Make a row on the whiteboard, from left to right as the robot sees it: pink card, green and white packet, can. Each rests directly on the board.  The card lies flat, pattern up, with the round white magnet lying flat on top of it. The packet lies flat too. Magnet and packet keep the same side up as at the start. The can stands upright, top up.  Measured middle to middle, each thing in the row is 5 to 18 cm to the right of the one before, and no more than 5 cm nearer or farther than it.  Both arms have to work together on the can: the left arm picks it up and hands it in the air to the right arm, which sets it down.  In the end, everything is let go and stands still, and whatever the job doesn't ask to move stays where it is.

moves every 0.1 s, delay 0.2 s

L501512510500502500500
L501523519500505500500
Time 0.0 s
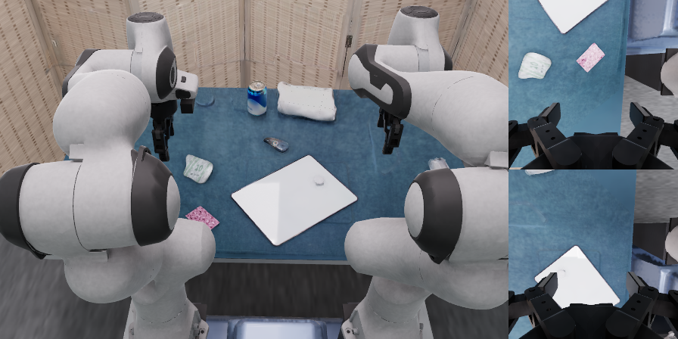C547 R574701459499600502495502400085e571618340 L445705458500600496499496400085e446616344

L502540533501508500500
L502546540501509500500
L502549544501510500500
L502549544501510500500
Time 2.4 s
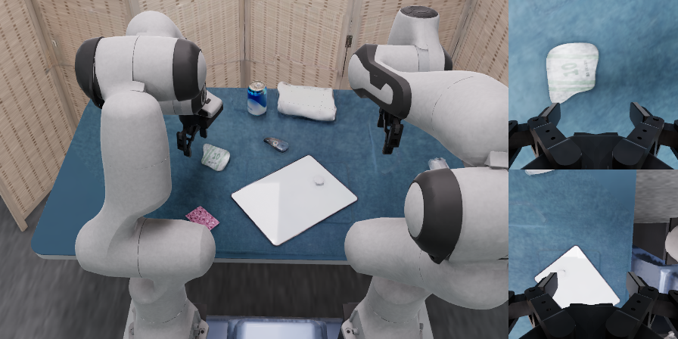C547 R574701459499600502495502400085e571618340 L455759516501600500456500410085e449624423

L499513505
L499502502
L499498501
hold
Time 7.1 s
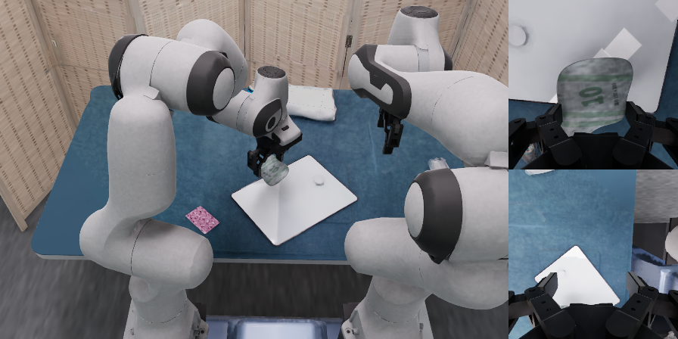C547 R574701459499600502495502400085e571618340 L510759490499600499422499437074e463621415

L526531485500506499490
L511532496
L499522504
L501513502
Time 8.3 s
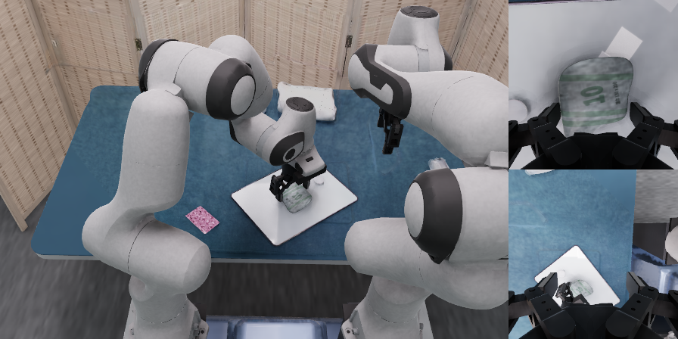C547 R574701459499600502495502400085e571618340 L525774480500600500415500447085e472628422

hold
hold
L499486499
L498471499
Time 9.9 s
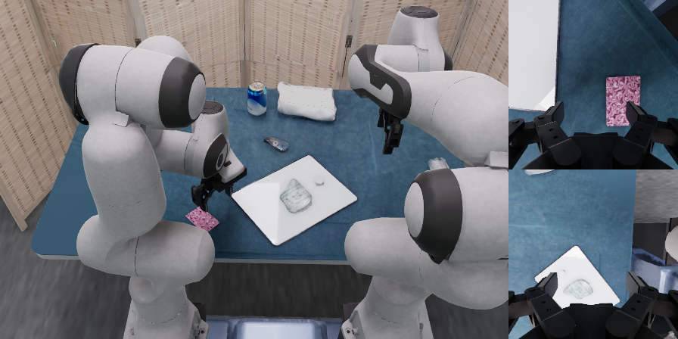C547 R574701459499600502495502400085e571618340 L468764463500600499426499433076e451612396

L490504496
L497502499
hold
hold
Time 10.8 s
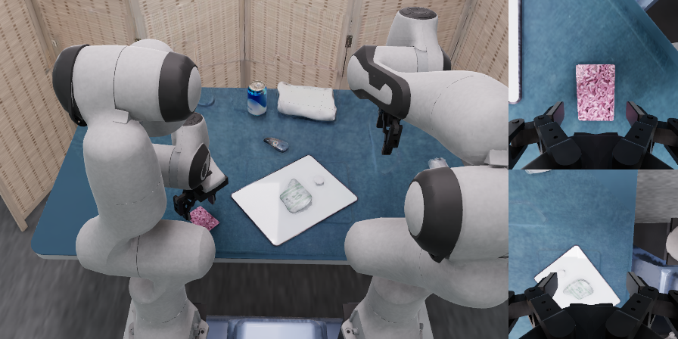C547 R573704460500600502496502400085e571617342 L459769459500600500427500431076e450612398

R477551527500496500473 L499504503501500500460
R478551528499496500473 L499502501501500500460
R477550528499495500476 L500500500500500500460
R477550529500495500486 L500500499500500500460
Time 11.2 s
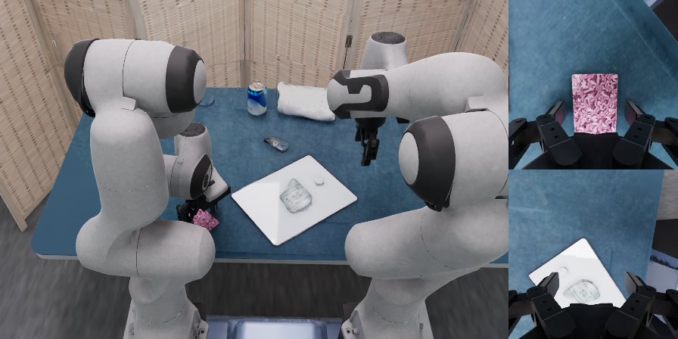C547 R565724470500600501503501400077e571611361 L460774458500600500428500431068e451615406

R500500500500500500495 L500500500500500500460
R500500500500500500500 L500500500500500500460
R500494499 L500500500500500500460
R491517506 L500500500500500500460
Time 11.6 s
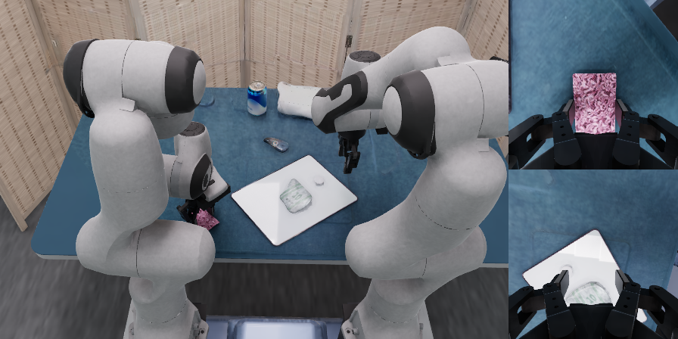C547 R560736477500600500507500400058e570609381 L460774458500600500428501431049e451614405

R499509503
R491523516501498500500 L500500499
R477559527499496500500 L500501499
R472576535499496500500 L500489499
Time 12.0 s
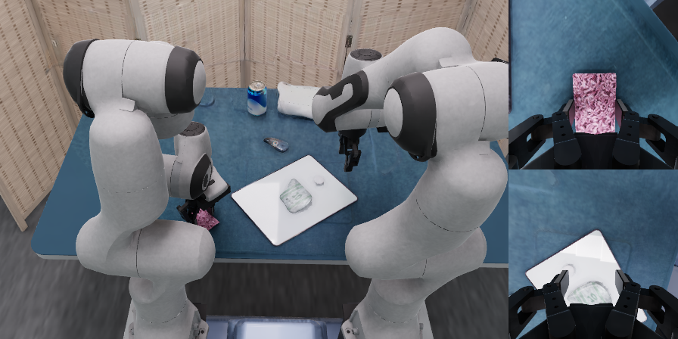C547 R558738478500600501509501400058e569610383 L460774458500600500428501431049e451614404

R479559532499496500500 L500476499
R487526520 L500469498
R488519511500498500500 L499472498
R493516504 L499488498
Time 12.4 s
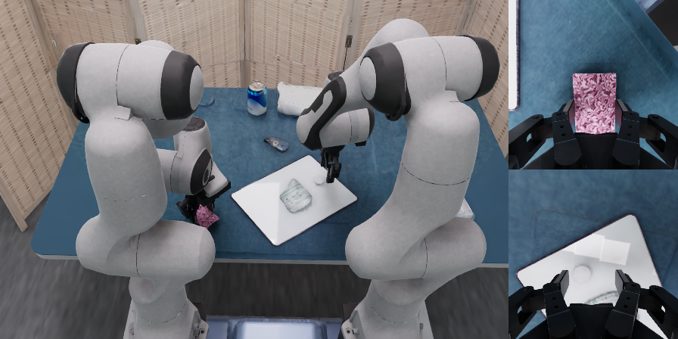C547 R549761490500600500515500401058e566617410 L461768458500600501428501431049e450612398

R498509502 L500497499
R500502500 L500502499
R500502500
R500504499
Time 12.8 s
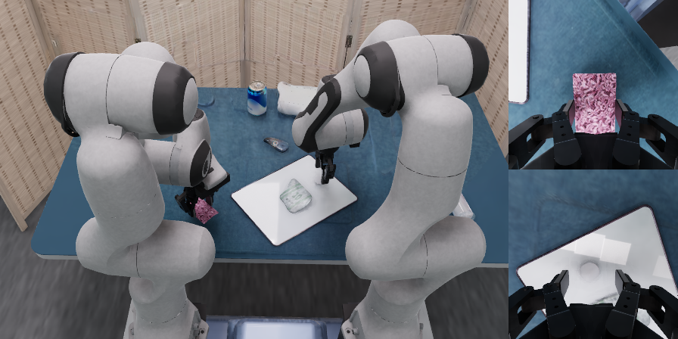C547 R547765492500600500516500401058e565619415 L460763458500600500428500431049e449610389

R500505499
R500504500
R500502501
hold
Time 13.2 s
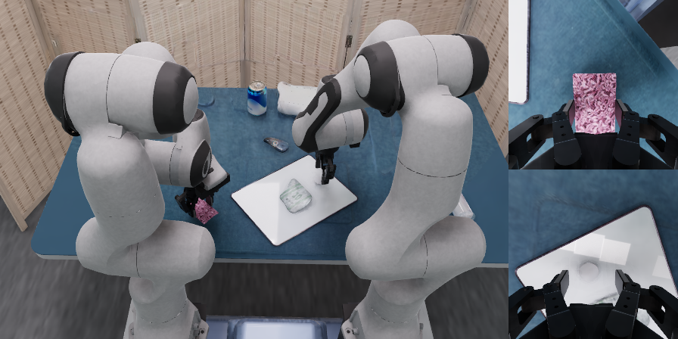C547 R547765491500600499516499401058e565619415 L460763458500600500428501431049e449610389

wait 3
L512495505499501500490
L525491510499503500490
L544488516499504500490
L553490518500505500490
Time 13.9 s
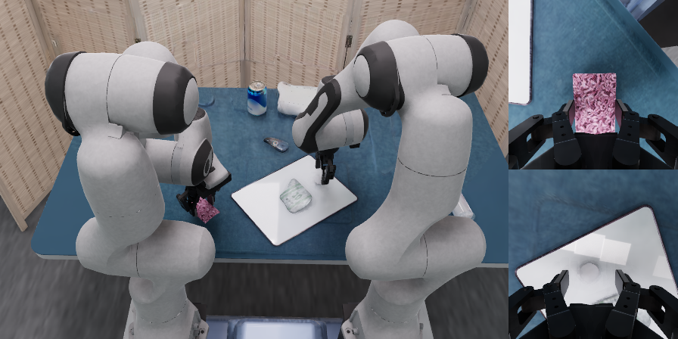C547 R547766492500600500516500401058e565619415 L463762459500600500426500432049e450610390

L557497521500506501490
L557503523499506501490
L551514521499506501490
L546522519500505500490
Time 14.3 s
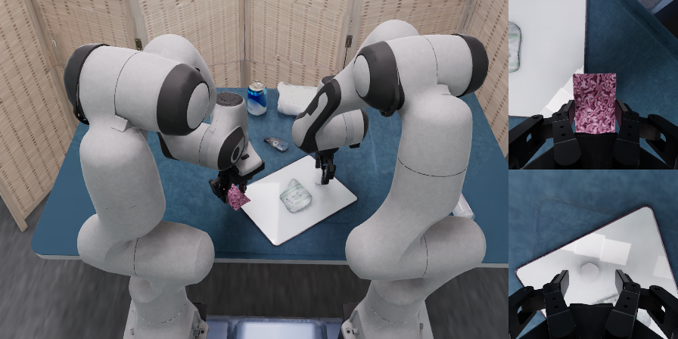C547 R547766492500600500516500401058e565619415 L486758467500600500421501439049e454612395

L525528511
L509529506
L497520502
L499512502
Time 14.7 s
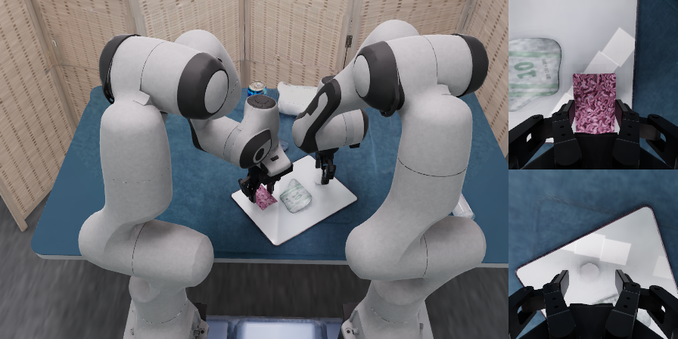C547 R547766492500600500516500401058e565619415 L502768473501600499417500444049e460618410

L502504501500501501519
L501502501500501501519
L499501500500500501519
L499501500500500500513
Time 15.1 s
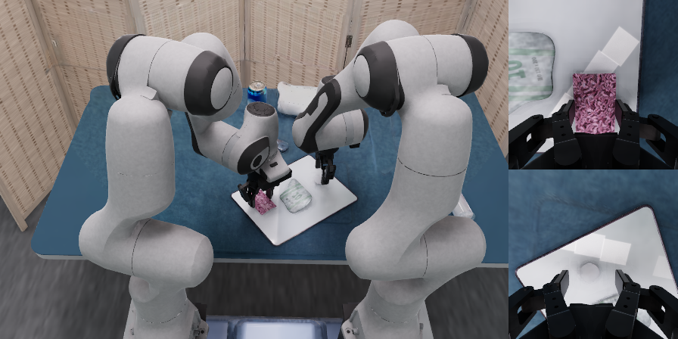C547 R547766492500600500516500401058e565619415 L501772473500600500417500445052e462620415

hold
hold
hold
L500487501
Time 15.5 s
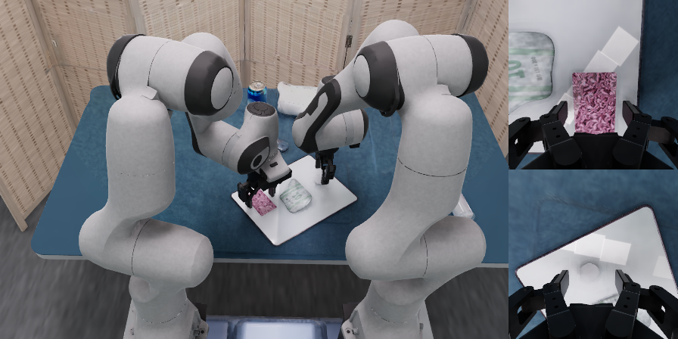C547 R547766492500600500516500401058e565619415 L501772473500600500417500445068e462620414

L499473502
L493467520494492496500
L487474538488485491500
R498508502 L484486556485483487517
R496516504 L486490558485482486517
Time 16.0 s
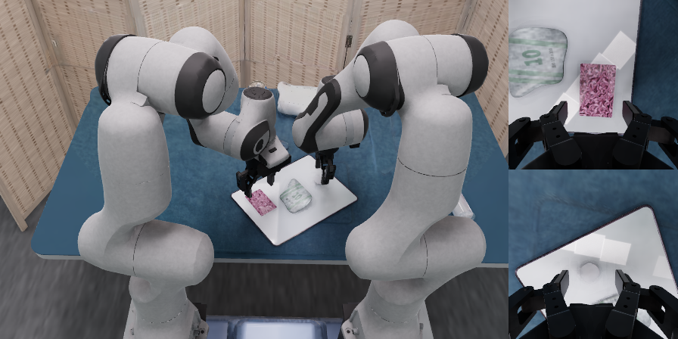C547 R547766492500600500516500401058e565620416 L500762478504600495422500437068e458618410

R496517504 L490490555486482484514
R498512502 L489490556488482483505
R501502500500500500460 L486494558490481482500
R500500499500500500460 L487496558490481482500
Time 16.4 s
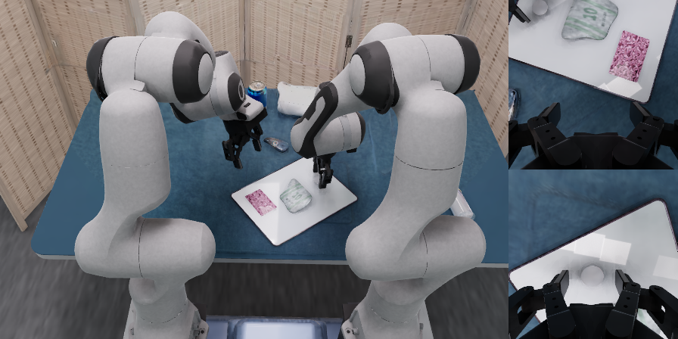C547 R546771493499600499516499401058e565622420 L493757502529594480443500418085e451625425

R500500499500500500460 L489495558492482481500
R500500499500500500460 L487494559493482480500
R500500500500500500464 L487493558495481480500
R500500500500500500472 L487494558496481480500
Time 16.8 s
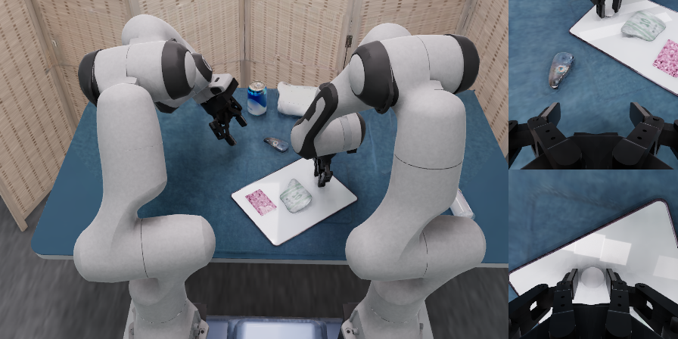C547 R546772493500600499516499401032e565622420 L486756527558579482470500405085e441639439

R500488500500500500473 L488492559499481480500
R500477500500500500473 L488491560500481480500
R500472499 L494494556501483481500
R499476497 L502497553502485483500
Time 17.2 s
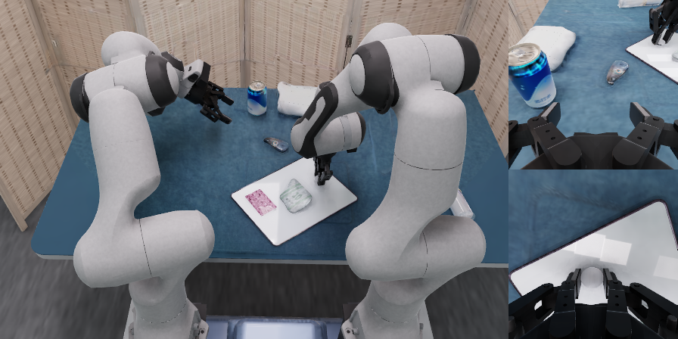C547 R546769493500600500516500401028e565622419 L479754552581558500500500400085e431656449

R500491498 L515503535501491490500
R500497499 L520506519501496496500
L514501506
L502497504
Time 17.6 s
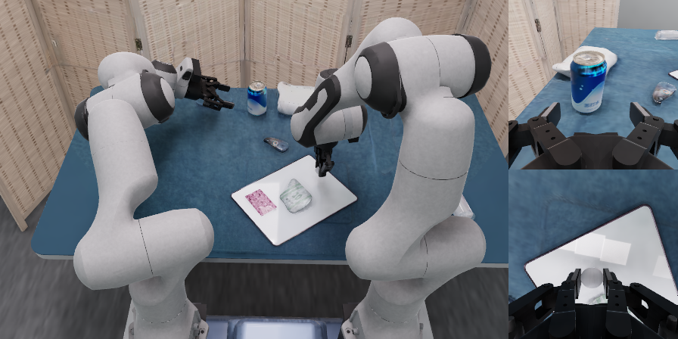C547 R546762493500600499516499401028e565618413 L481755569590541516517500402085e427671454

L496497500
L499498500
L502499500
hold
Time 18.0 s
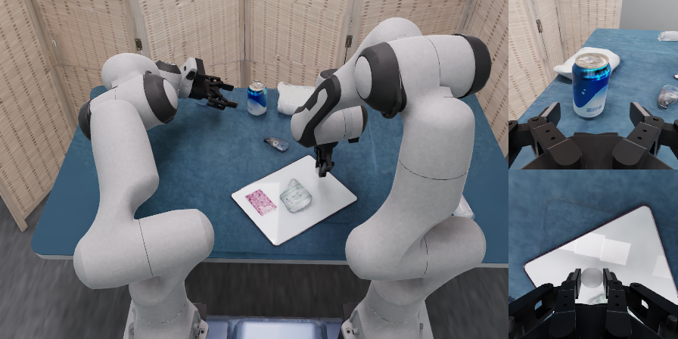C547 R546762493500600499516499401028e565618413 L483755571590541517519500402085e428672455

hold
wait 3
R487495494 L511505507
R473490488 L522510514
R453487479 L537517515
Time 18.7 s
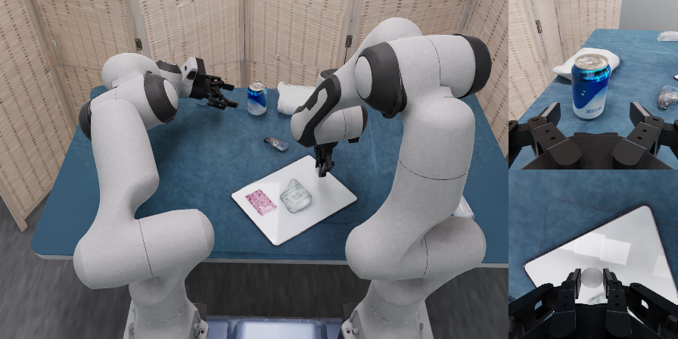C547 R546762493499600499516499401028e565618412 L483755571590541517518500402085e429674455

R445488474 L542519512
R442495473 L531514507
R442500474 L519509506
R445509476 L505503504500500500460
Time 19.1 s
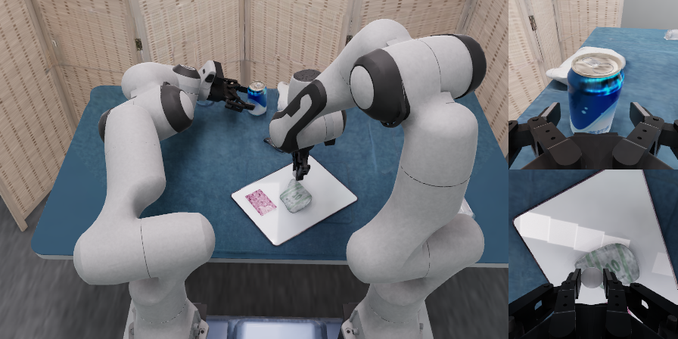C547 R526757484499600499516499401028e561616407 L498761575590541516518500402085e436683458

R447516478 L501501502500500500460
R468527488 L500499500500500500460
R487533497 L500500499500500500460
R501526504 L500500499500500500460
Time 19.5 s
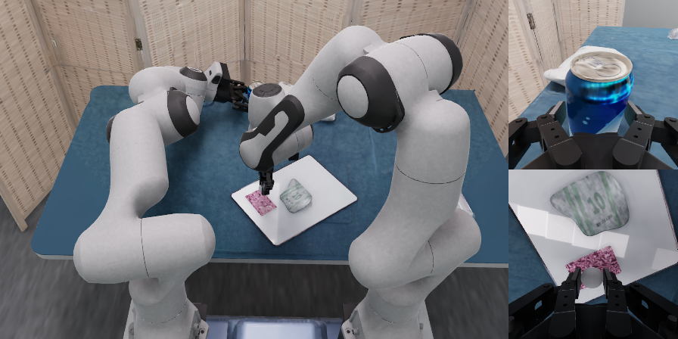C547 R503761473499600499516499401028e555618408 L501763577590541517518500402068e439686458

R500515503 L500500499500500500460
R498503500501500499523 L500486499500500500460
R499501500501500499523 L500471500
R500501500501500500523 L500463501
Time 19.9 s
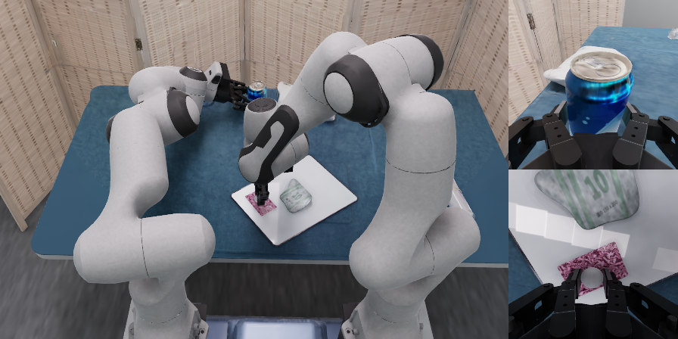C547 R501770473499600499516499401028e551622415 L501763576590541516518500402064e439685458

R501501501500500500515 L500467501
R501501500500500500506 L500487499
L500497499
hold
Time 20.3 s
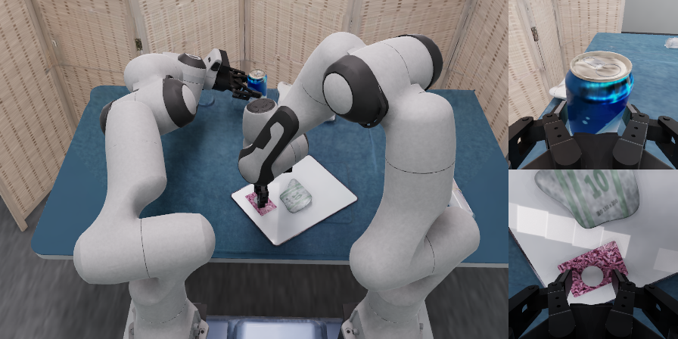C547 R501770473500600499516499401050e551622415 L501751576590541516518500402064e438677457

L501497501
L501496502
L500496502
L500498502
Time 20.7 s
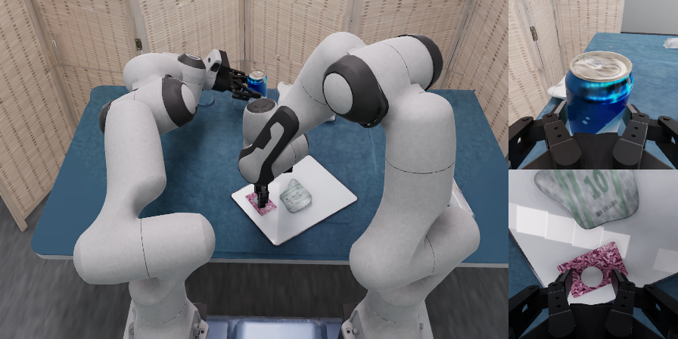C547 R501770473500600499516499401050e551622415 L501751576590541516518499402063e438676457

hold
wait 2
R501484501 L506496487
R502469501 L513493474500502500490
R520453504500504500535 L521489456500504501490
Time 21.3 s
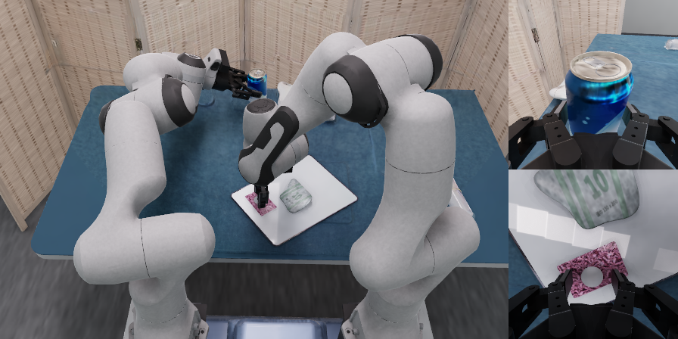C547 R501770473500600499516500401050e552621413 L502750576590540516518500402063e438675456

R537451506499507500535 L523487448500505500490
R548454509499508500532 L524490443500504500490
R546455509499508500523 L524493441500504500490
R544455508499508500514 L525496442500504501490
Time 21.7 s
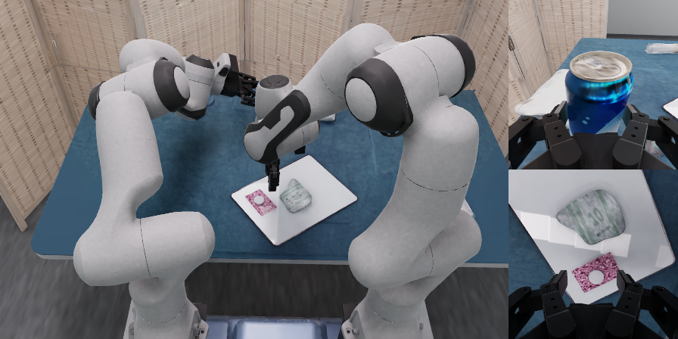C547 R512752476500600500509500400066e559614400 L511746558591540510512500401063e436659451

R546455508499508500506 L526497442500505501490
R545457509500508500500 L525499443500505501490
R541458508500508500500 L525499442500505500490
R530469505499506500500 L524500443501504500490
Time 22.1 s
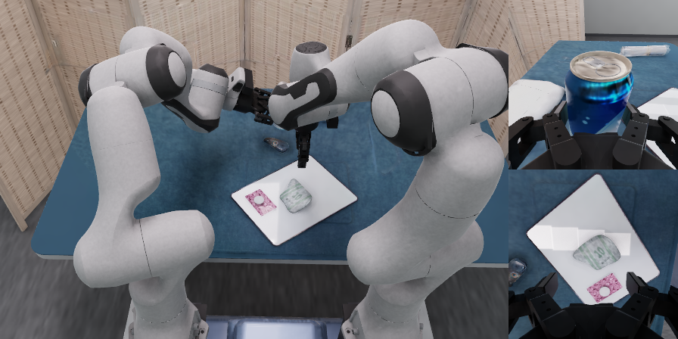C547 R531733481500600500496500400085e566610385 L522744534591541503504499400063e437645444

R521478504499503500500 L525500442501504500490
R508492501 L525500443500504501490
R502497499 L525499443500505501490
R500499498 L523500447500505500490
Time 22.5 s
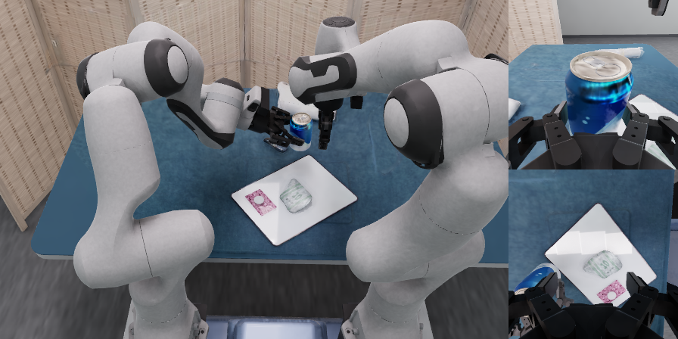C547 R543721484499600500488500401085e569609378 L534744509592540497496500400063e440636437

L522501449500504500490
L516501463
L511500473501502501490
L504499489
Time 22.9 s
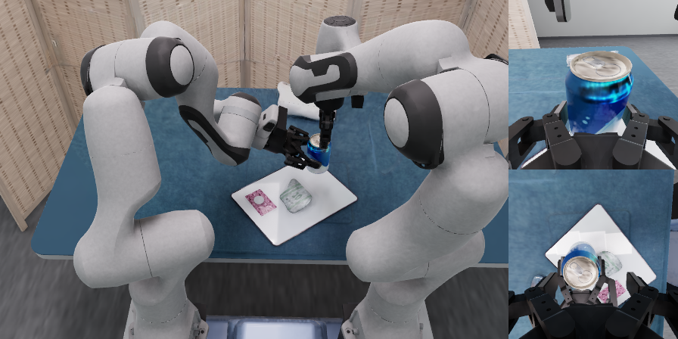C547 R543721484500600500488500401085e569609378 L544744488591540490489499401063e444630431

L499500497
L497500501
hold
hold
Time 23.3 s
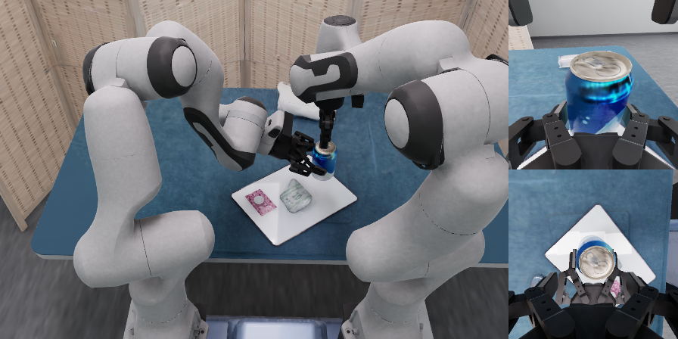C547 R543720484500600500488500401085e569609377 L546744483591541489488500401063e445628429

hold
R503510498
R505520496
R505531497
R502534500
R500528502
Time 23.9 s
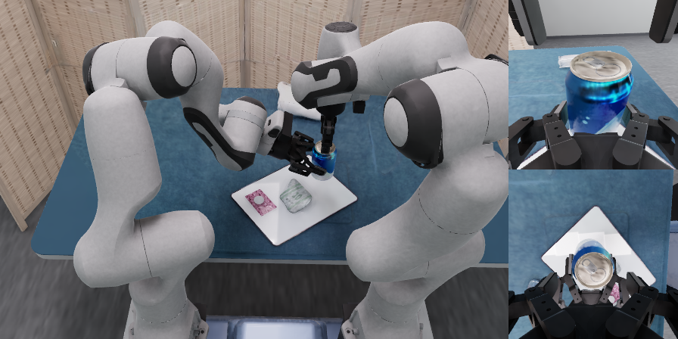C547 R544726482500600499488499401085e569609379 L546744483591541489488500401063e445628429

R500521502
R500509501500500500460
R500503501500500500460
R500500501500500500460
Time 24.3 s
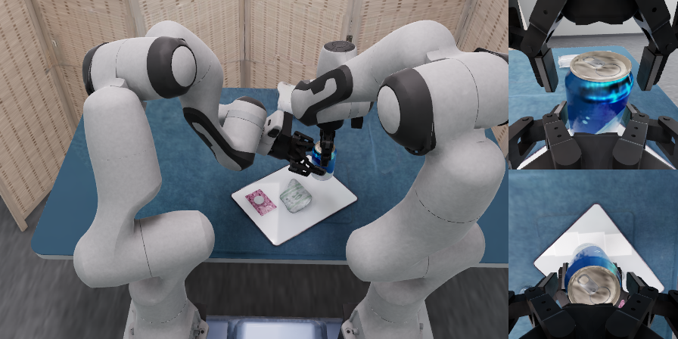C547 R545736482500600499488499401083e568610385 L546744483591541489488500401063e445628429

R500500500500500500460
R500501500500501500460
R500501500500500500460
R500501500500500500460
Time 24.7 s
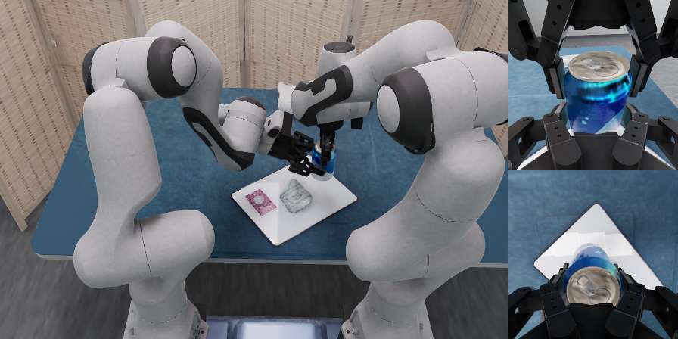C547 R545736482500600499488499401063e568610385 L546744483591540489488500401063e445628429

L500501501500499500522
L500501501500499500522
L500501501500499500522
L500501500500500500516
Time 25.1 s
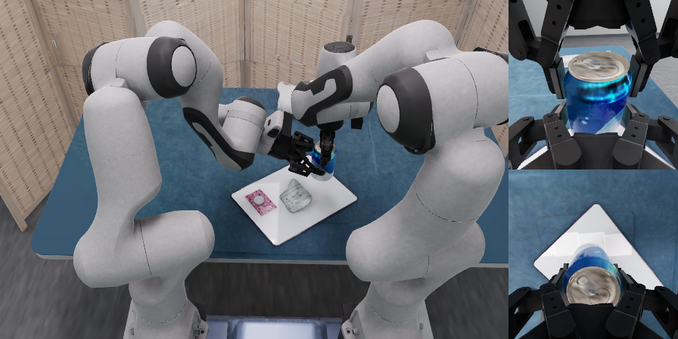C547 R545736482500600499488499401063e568610385 L546744483591540489488500401066e445628429

R500498502 L486495501500500500507
L471488502
R506508500 L451475504
R513516500 L444468504
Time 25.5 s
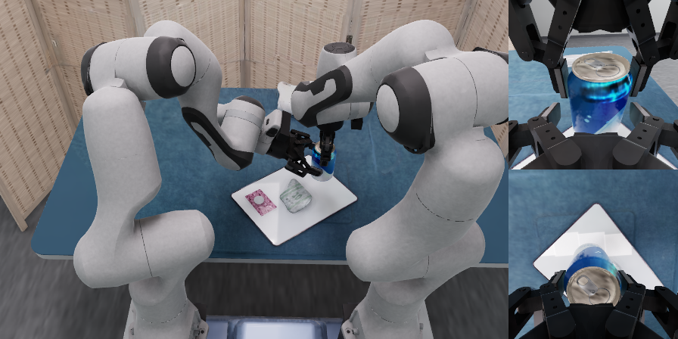C547 R545736482500600499488499401063e568610386 L543742484591541490489501401085e445626427

R516529501 L446463503
R513534502 L452461502
R505529502 L466469501
R501521502 L476478501
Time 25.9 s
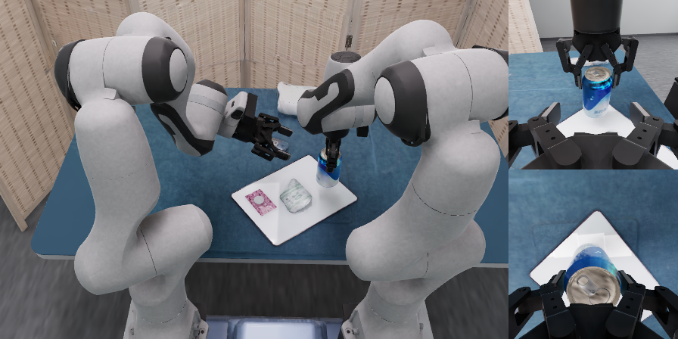C547 R550744482500600499488499401063e568611390 L521728487591540490489501401085e443618413

R500511501 L490493499
R500508500 L497499499
R500505500500500500522
R500502501500500500522
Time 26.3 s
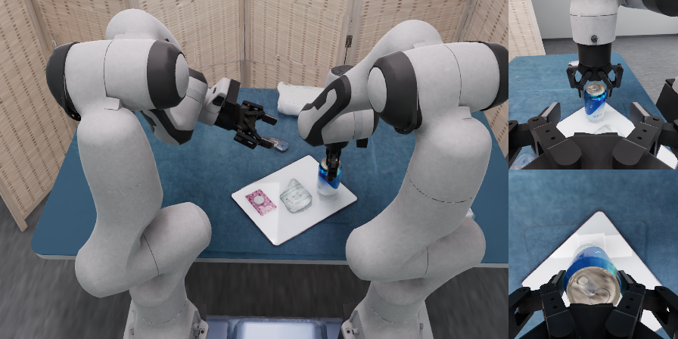C547 R551753482500600499488499401063e567612397 L512721487591540490489500401085e444614406

R500501501500500500522
R500501500500500500516
R500502499500500500507
R500502499
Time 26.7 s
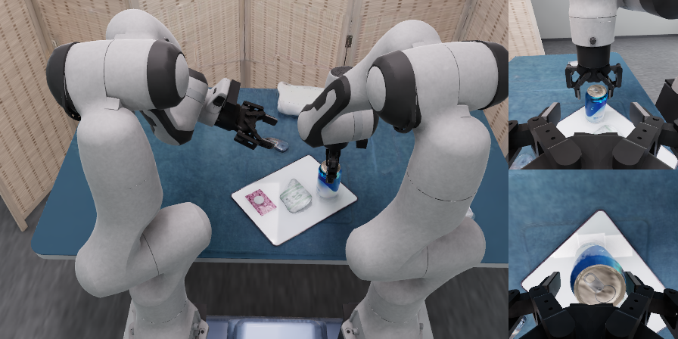C547 R550753483500600499488499401082e567612398 L512721487591540490489500401085e444615406

hold
R500486500
R500470500
R500450499
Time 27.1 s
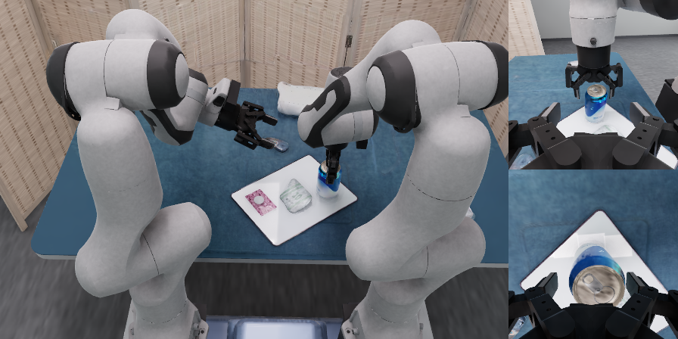C547 R550753482500600499488499401085e567612397 L512721487591540490488500401085e444615406

R500443498
R499456498
R499470498
R499490499
